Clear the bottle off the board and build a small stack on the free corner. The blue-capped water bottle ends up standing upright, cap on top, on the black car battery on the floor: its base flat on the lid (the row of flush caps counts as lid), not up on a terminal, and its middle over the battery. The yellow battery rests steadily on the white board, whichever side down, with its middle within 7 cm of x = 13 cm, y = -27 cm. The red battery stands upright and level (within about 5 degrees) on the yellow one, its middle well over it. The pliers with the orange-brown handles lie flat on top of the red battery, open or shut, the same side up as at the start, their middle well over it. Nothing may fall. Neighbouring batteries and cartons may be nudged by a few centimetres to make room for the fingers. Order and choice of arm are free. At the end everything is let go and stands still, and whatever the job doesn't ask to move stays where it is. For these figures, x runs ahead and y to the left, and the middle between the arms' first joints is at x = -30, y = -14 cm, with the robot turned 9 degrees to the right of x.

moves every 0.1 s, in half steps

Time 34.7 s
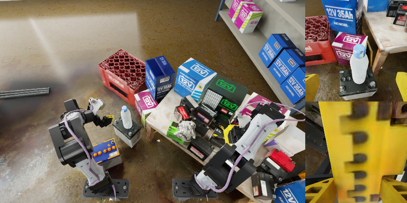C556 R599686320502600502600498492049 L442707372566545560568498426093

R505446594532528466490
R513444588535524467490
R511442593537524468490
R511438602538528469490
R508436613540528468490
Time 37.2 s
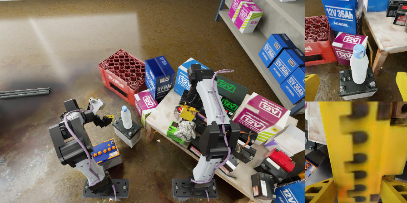C556 R547683363497600507592505462049 L442707373566545560568498426093

R460440606551522494490
R455440606552522496490
R452440603551524499490
R441438609552526501490
R455440606552524501490
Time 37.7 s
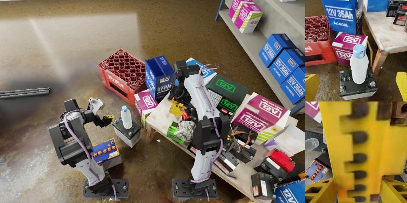C556 R533684369495600508590508456049 L442707373566545560568498426093

R448442605552524501490
R443444605551524503490
R435444610549526504490
R451442601551522503490
R451456597547522503490
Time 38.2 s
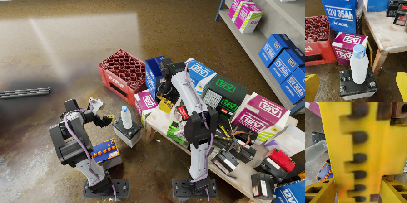C556 R520686375493599509587510451049 L442707373566545560568498426093

R453470593541524501490
R452478596538524501490
R461498592537520497490
R468512583533516494490
R482502574533514494490
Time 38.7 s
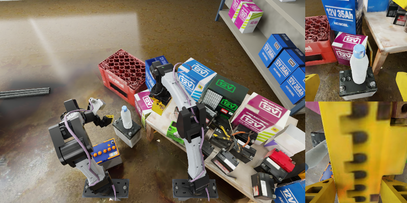C556 R511697379495600502584506446049 L442707373566545560568498426093

R493510571529512492490
R501518569527510491490
R504514565527510491490
R505528563526508489490
R508536559526508489490
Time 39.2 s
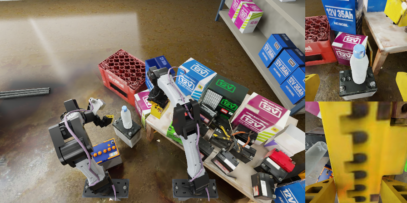C556 R510709380497600496583500445049 L442707373566545560568498426093

R510530555526508489490
R508540556526508489490
R508546559529508490490
R506532560531508491490
R508530556529508490490
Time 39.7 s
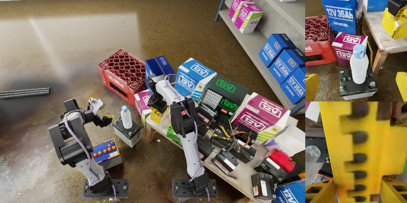C556 R510724380499600492583496445049 L442707373566545560568498426093

R511524553526508489490
R512516550526508489490
R513512543524506490490
R512506537521506489490
R511500535520506490490
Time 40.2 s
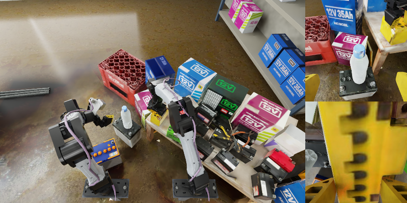C556 R510730381499600491583496445049 L442707373566545560568498426093

R511502535520506490490
R512506532518506491490
R510512529516506492490
R510516524513506491490
R509522522512506492490
R510524520512506492490
R510524520512506492490
R511524521512506492490
R511524521512506492490
R511524521512506492490
R511524521512506492490
R511524521511506490490
R508524521512506492490
R507522519511504495490
R508520521509502495490
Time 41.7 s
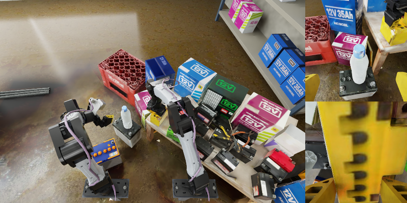C556 R509731380501600492583495444049 L442707373566545560568498426093

R508520521509502495490
R508518521509502495490
R508518521509502495490
R508520521509502495490
R508518521509502495490
R508518521509502495490
R508518521509502495490
R508518521509502495490
R505512509504502498522
R501506497500500500522
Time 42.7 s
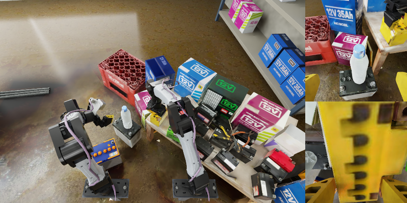C556 R509732380501600493583495444061 L442707373566545560568498426093

R501502497498500501518
R503500496
R503498496
R503498496
R503498496
R503498496
R503498496
R501498497
hold
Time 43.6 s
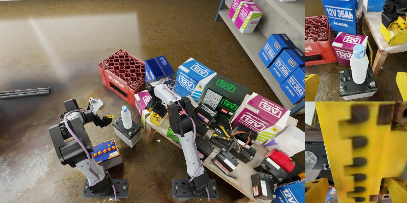C556 R509732380501600492582495444070 L442707373566545560568498426093

hold
hold
hold
hold
hold
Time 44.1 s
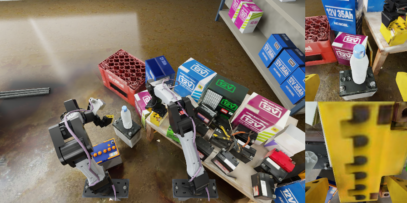C556 R509731380501600492583495444070 L442707373566545560568498426093

R499504498
R499504498
R500472500
R500440500502500499500
R502404499505508502500
R504380491508518503500
